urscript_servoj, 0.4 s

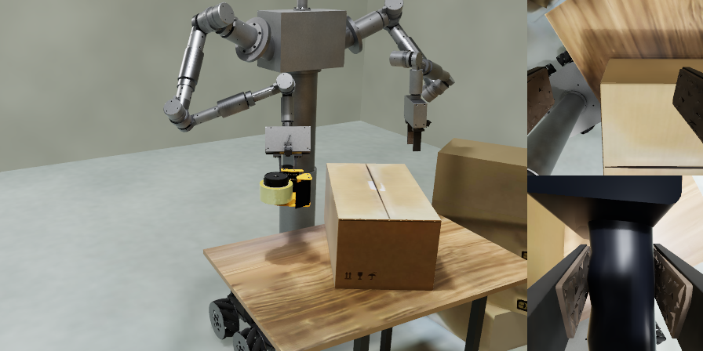R joints 116 -79 -118 -116 17 109 83, 417 -297 248, 38 -21 -90, -50 -87 -1, 36. L joints 40 91 -51 -94 -45 110 -130, 491 179 307, 3 5 -100, 85 -52 0, 78. Torso joints 397. Base. Camera 1802 -1160 844, -82 46 -34, 49 87 0
servoj([2.0312, -1.3719, -2.0562, -2.0169, 0.2955, 1.8981, 1.4404]) # right
rq_move(138) # right
servoj([0.6921, 1.5950, -0.8975, -1.6324, -0.7811, 1.9165, -2.2641]) # left
rq_move(1) # left
set_torso([0.397])
set_base([0.000, 0.000, 0.0000])

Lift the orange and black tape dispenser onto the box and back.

servoj([1.8343, -1.3226, -2.1860, -1.9452, 0.1884, 1.6359, 1.5696]) # right
rq_move(255) # right
set_base([0.000, 0.000, -0.0009])
